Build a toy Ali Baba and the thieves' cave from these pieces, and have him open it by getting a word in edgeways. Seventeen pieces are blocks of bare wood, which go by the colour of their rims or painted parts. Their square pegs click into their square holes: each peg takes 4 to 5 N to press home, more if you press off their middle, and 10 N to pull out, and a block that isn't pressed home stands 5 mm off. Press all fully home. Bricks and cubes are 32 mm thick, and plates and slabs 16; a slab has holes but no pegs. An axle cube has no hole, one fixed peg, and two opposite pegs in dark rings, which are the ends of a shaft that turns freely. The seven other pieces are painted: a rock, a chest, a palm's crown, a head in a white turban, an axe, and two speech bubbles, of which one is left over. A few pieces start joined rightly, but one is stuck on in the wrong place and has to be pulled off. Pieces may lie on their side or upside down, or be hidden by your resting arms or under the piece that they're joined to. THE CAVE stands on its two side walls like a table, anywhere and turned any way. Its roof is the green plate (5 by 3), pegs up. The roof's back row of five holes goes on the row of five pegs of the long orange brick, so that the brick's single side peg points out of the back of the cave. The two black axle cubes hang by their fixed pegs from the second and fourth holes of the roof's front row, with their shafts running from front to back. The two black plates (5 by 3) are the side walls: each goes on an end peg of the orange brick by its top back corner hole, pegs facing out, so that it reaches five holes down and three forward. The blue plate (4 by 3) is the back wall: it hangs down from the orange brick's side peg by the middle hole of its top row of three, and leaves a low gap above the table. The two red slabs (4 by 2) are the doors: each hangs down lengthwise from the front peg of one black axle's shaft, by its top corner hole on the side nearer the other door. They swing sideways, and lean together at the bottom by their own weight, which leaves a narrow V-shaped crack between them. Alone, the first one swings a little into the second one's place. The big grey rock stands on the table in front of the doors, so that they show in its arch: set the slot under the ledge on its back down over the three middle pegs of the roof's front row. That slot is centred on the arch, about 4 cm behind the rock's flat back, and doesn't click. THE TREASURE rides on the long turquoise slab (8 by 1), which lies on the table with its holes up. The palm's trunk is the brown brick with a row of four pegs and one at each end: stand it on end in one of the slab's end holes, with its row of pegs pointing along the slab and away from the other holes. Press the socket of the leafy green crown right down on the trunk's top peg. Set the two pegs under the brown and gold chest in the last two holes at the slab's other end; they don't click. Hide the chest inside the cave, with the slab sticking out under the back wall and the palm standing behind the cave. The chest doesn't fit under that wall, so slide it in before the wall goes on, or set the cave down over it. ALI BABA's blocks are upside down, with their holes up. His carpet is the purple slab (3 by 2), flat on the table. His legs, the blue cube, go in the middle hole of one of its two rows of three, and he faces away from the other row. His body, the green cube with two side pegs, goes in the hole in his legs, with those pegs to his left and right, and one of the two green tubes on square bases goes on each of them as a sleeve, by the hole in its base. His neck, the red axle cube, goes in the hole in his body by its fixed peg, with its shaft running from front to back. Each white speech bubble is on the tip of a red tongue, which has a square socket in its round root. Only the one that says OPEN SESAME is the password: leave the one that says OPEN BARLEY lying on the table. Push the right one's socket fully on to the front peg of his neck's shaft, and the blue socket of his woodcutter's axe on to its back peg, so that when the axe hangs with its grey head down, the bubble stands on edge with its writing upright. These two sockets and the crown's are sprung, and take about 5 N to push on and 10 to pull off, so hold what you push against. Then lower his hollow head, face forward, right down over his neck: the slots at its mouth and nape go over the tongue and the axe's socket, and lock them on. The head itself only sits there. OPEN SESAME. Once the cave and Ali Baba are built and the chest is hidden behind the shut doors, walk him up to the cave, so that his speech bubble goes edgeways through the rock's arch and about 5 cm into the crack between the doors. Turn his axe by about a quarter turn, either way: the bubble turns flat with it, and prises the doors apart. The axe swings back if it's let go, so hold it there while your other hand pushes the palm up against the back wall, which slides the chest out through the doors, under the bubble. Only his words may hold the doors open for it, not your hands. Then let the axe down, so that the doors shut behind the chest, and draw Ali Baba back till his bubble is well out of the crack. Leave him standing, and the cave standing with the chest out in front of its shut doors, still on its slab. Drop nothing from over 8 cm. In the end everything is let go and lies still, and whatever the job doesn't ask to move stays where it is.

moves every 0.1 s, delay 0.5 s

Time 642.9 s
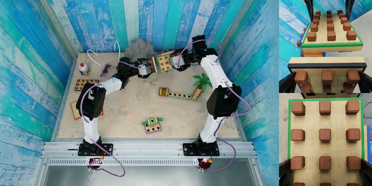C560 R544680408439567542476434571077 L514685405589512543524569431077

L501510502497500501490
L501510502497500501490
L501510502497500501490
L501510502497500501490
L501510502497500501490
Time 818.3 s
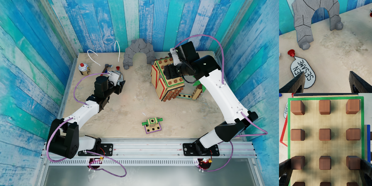C560 R536660374475580554595508531078 L463696386540542581589504454056

R502532509492519494490 L456537492485484504500
R504529508493517494490 L462535491486486503500
R505530507494517493490 L465535489486487503500
R505529505494516493490 L468534489487489502500
R505529504495514492490 L471533489487489502500
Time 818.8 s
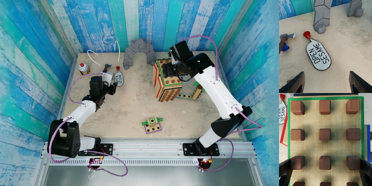C560 R535664376484583553598509515078 L450702386527551581594502467056

R505526503495511492490 L480528491490492502500
R506527503495510492490 L483526492490493502500
R506528502495509491490 L484526492490494502500
R506529502495509491490 L482525492490493502500
R505530502495508491490 L483524492491494502500
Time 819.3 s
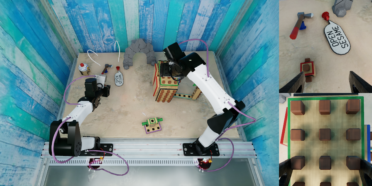C560 R535669378492585551600510500078 L439709384517560579598500479056

R505530501494507491490 L486523492492495502500
R506531501494506490490 L487523492492495502500
R506531501495506490490 L487523492492495502500
R506532501495506490490 L487522493492495502500
R506530501495506490490 L487521493492495502500
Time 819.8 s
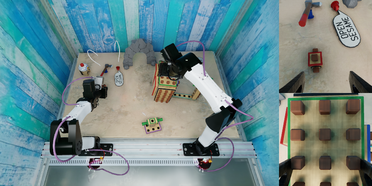C560 R534672379495586551599510492078 L434712382512564576599499485056

R506528500495505490490 L489520493492495502500
R507525500495505490490 L491518494493496502500
R507524499496504491490 L492517494493497502500
R507524499496504491490 L493517495494497502500
R507524499495503490490 L493517495494497502500
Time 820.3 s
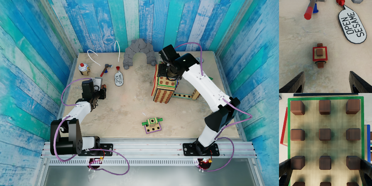C560 R534675380498587550599509488078 L431715381510566574599499488056

R508522498495503490490 L493516495494497502500
R508522498495503490490 L493516495494497502500
R508522498495503490490 L493516495494497502500
R508522498495503490490 L493516495494497502500
R508522498495503490490 L493516495494497502500
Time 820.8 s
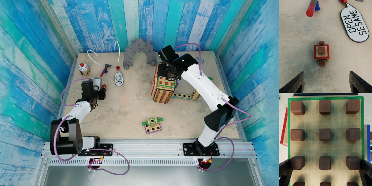C560 R534675380498587550599509487078 L431715381509567574599498489056

R507520498496503491490 L494514496495497502500
R507515496496502493490 L495509497496498502500
R507508495497501495490 L497504498
R506503496498501497490 L499501499
R506503496498501497490
R506503495498501497490
R506503496498501497490
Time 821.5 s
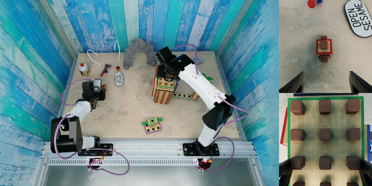C560 R534679381503588548599504485078 L430719380507570571600499491056

R506503496498501497490
R506503495498501497490
R506503495498501497490 L500499502
R506503496498501497490 L500499502
R506503496498501497490 L500499502
R506503495498501497490 L500498502
R506503495498501497490 L500498502
R506503496498500497490 L500498502
R506503496498500497490 L500498502
R506503495498500497490 L500498502
R506503495498500497490 L500498502
R506503495498500497490 L500498502
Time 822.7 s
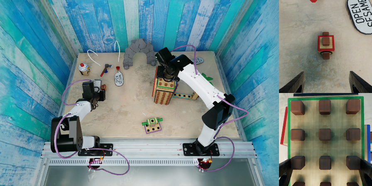C560 R534680381505588548599503484078 L429720379506572570600500492056

R506503496498500497490 L500498502
R506503495498500497490 L500497502
R506502496498500497490 L500497502
R506502496499500497490 L500497502
R506502496499500497490 L500497502
R505502496499500497490 L500497502
R504500496 L500497502
R504499497 L500497502
R504499497 L500497502
R504499497 L500497502
R504499497 L500497502
R504499497 L500497502
R504499497 L500498501
R504499496
R504499496
R503499496
R503504497
R503508498
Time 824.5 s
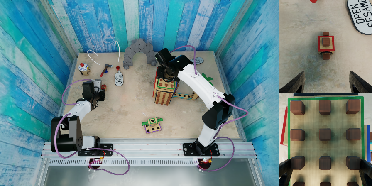C560 R535681381506588547599502484078 L429720379506571570600500492056

R503512498
R502511500
R501504502
R500500503503500501490
R500498503503500501490
R500500503503500501490
R502499501
R502500501
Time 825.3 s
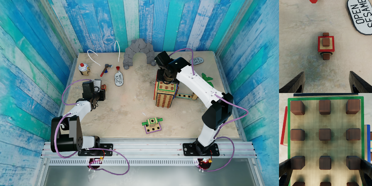C560 R536687380508589544599499484078 L429720379506571570600500492056

R502500501
R502499501
R502497500
R501496499
R501496498
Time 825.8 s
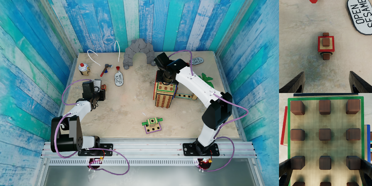C560 R535690381508589545599499484078 L429720379506571570600500492056

R501496497
R501496497
R501496498
R501496498
R501496498
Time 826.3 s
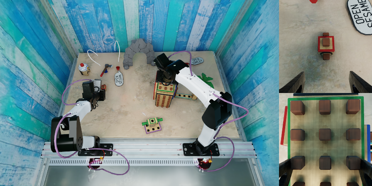C560 R535691381508588546599499483078 L429720379506571570600500492056

R501496497
R501496497
R501496498
R501496498
R501495498
R501496498
R501496498
R501496498
R501495498
R501496498
R501496498
R501496498
R501496498
R501496498
R501496498
R501496498
R501496499
R500496499
R500497499
R500498499
R500498499
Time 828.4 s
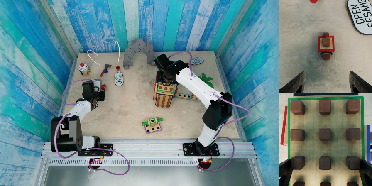C560 R535691381508588546599500483078 L429720379506571570600500492056

R500498499
R500498499
R500498499
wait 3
R500501500
R500502500
R500504500
R501505500
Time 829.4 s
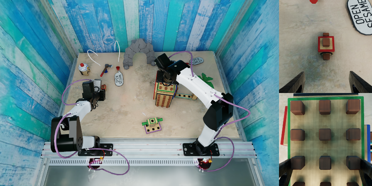C560 R535690381508588547599500483078 L429720379506571570600500492056

R500506500
R500506502
R499505503
R499505503
R499504503
R498504503
R499505503
R499505503
R499504503
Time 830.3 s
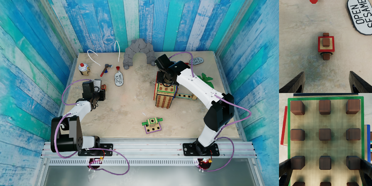C560 R536691380508588546599500484077 L429720379505571570600500492056

R498504503
R499505503500500500514
R499506502500500500514
R499506502500500500513
R501514499496500497500
R502524497492500495500
R503527497491500494500
R503527497491500494500
R503527497491500494500
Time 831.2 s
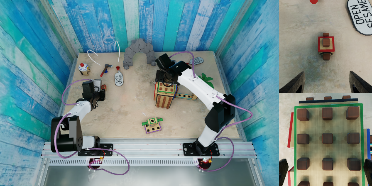C560 R535686381504585552599506484090 L429720379505571570600500492056

R503527497491500494500
R503527497491500494500
R503527497491500494500
R502524496492500495500
R503517495494499496500
R503511495495499497500
R503511495496500497500
R503511494496500497500
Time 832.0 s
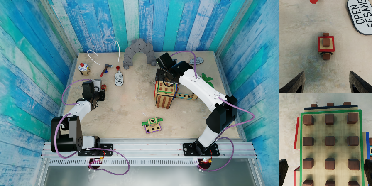C560 R535687382504585552599505484090 L429720379505571570600500492056

R503511495496500497500
R504511495496500497500
R504511495496500497500
R504511495496500497500
R504511495496500497500
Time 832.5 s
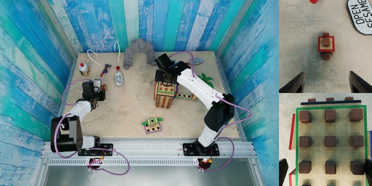C560 R535689382505587550599503484090 L429720379505571570600500492056

R504511495496500497500
R504510495496500497500
R503509495496500498500
R502507497497500498500
R501506498
R501506498
R501505499
R501505499
R501505499
R501505499
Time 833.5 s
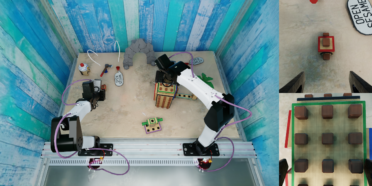C560 R535690381506587548599502484090 L429720379505571570600500492056

R501505499 L501500500
R501505499 L500500500
R500504499
R500503499
R500503499
R501503499
R501503499
R501503499
R500503499
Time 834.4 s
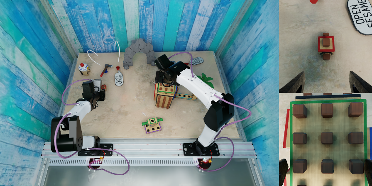C560 R535691381507588547599501484090 L429720379505571570600500492056

R500503499
R500503499
R501503499
R501503499
R500503499
R500503499
R500503499
R501503499
R500503499
R500503499
R501503499
R501503499
R501503499
R500503499
R500503499
R501503499
R501503499
R501503499 L501506507
R500503499 L501512514
R500503499 L502518519
R500503499 L502520521
R501503499 L502510518
R501503499 L501504520504499500500
R501502499 L501501521504499500500
R500502499 L501502518
R500503499 L501502517
R500502499 L502500518
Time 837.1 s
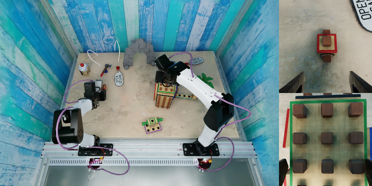C560 R535691381507588547599501484090 L429726382506573568600500492056

R500502499 L502500518
R501502499 L502501517
R501502499 L502501517
R500502499 L503502516
R500502499 L503502516
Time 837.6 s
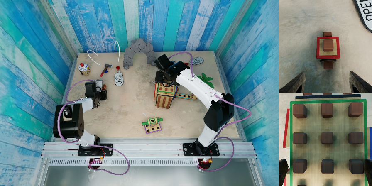C560 R535691381507588547599501484090 L429729384506572569600500492056

R500502499 L503500514
R501502499 L503498513
R501502499 L503497512
R501502500 L503498511
R500502500 L503498511
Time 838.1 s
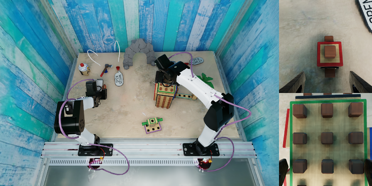C560 R535691381507588547599501484090 L428731387505572569600500492056

R500502499 L503499510
R500502499 L503499510
R500502500 L503499510
R501502500 L503499510
R500502500 L503499510
R500502499 L503499508
R500502499 L502499504
R500502500
R500502500
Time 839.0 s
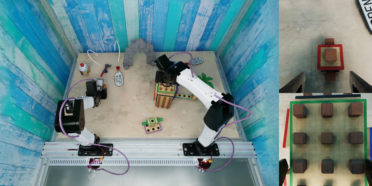C560 R535691381507588547599501484090 L428731388505571570600500492056

R500502500
R500502500
R500502500
R500502500
R500502500
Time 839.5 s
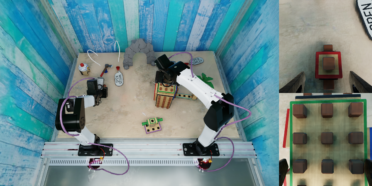C560 R535691381507588547599501484090 L429731390505571570600500493056

R500502500
hold
hold
hold
R500502500
hold
R500502500
R500502500
R500502500
hold
R500502499
R500502499
R500502499
R500502500
R500502499
hold
R500502500
hold
hold
hold
R500502500
hold
hold
R500502499
R500502499
R500502499
R500502500
R500502500
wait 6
R500502500
R500502500 L499500501
R500502499 L499499501
R500502499 L499499502
R500502499
R500502500
R500502500
R500502500 L499501499
R500502500
R500502500
R500502499
R500502499
